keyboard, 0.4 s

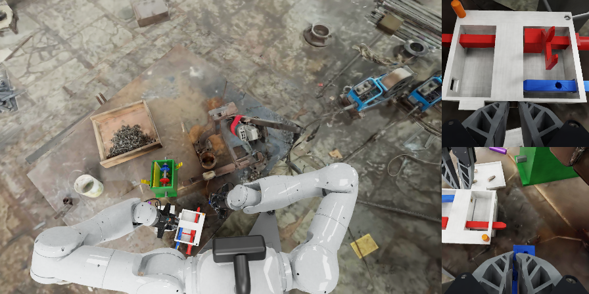R -39 1077 210, -53 84 11, 19 0 98, 5. L -211 1161 126, 48 87 -9, -19 0 -98, 9. Camera 1213, -1 91 41, 100 1 0

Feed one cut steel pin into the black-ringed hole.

R> x5 L> s1 z15
